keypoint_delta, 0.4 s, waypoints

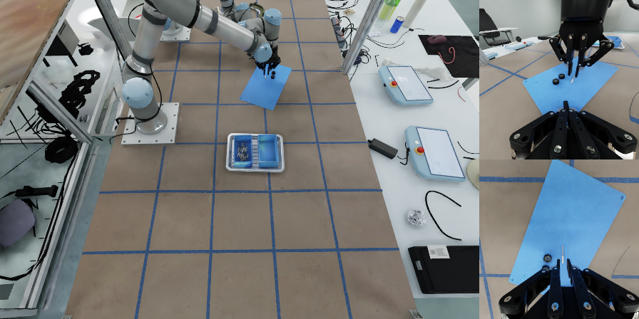R 143 952 1056, 0 100 0, -100 0 -2, 18. L 127 977 1155, 36 56 -75, -90 0 -43, 0. Camera 993, 0 88 48, 100 0 0

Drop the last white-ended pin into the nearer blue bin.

R501525499493501500505501500 L500501501499502500499502500
